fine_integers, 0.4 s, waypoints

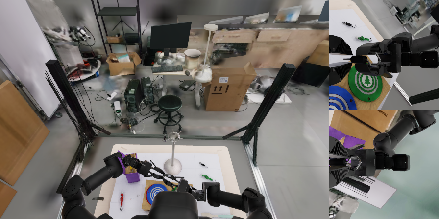R 359 37 234, 33 91 26, 77 -42 48, 13. L 384 52 208, -16 -86 -49, -77 42 -48, 12. Camera -75 20 1256, 71 2 -71, 2 -100 -1
35906,3730,23443,-10584,-12551,-20038,1278,38414,5186,20782,8960,-21303,11323,1203

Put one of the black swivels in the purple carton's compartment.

35905,3725,23437,-10581,-12551,-20034,2768,38325,5196,20783,8970,-21293,11298,0
